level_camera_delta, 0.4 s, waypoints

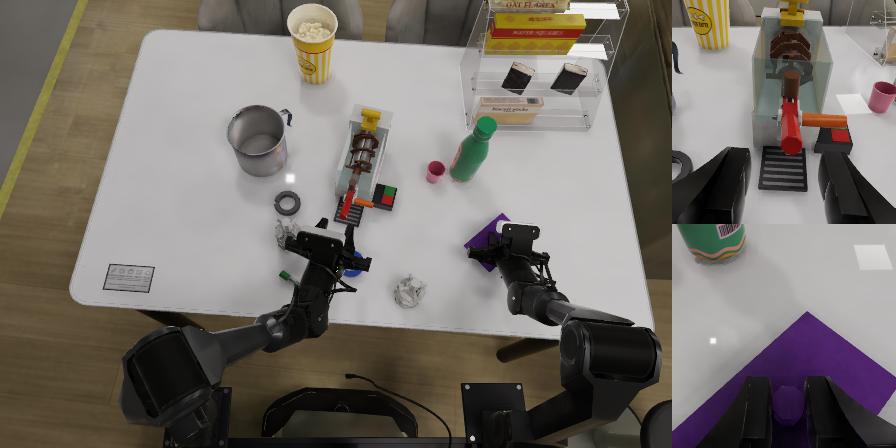R 366 936 351, 7 63 77, 100 0 -10, 16. L 9 828 331, 25 35 90, 96 0 -27, 35. Camera 978, 1 92 38, 100 -1 0

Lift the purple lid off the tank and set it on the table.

R502516497498500500484 L500500500500500500499
